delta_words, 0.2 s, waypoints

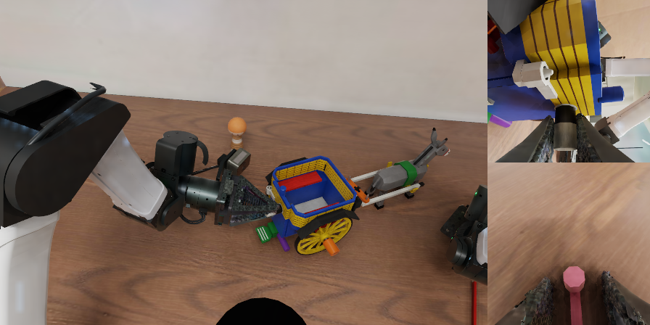R 505 552 370, 66 51 55, 64 -1 -76, 37. L 55 461 340, 98 12 -15, 8 -97 -22, 15. Camera 567, 2 71 70, 100 -3 0

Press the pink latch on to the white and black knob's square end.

R right 3 up 5 away 6 tipaway 1 open 1 L up 1 tipnear 1 cw 1 close 6
